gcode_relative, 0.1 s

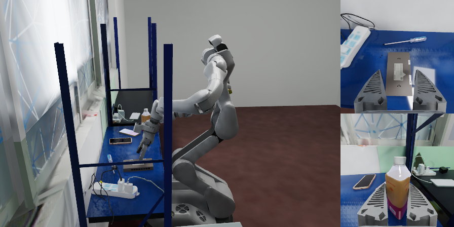R 316 -281 80, 95 -9 -28, -9 -100 0, 79. L 333 270 69, 39 5 -92, 12 -99 0, 119. Base. Camera 213 1879 931, -4 -94 -34, -100 4 0

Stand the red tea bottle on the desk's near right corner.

T1 G91 G1 X0.0 Y-0.6 Z-0.4 A0.0 B0.0 C0.0 S47.8
T2 G91 G1 X0.0 Y0.0 Z0.0 A0.0 B0.0 C0.0 S119.9
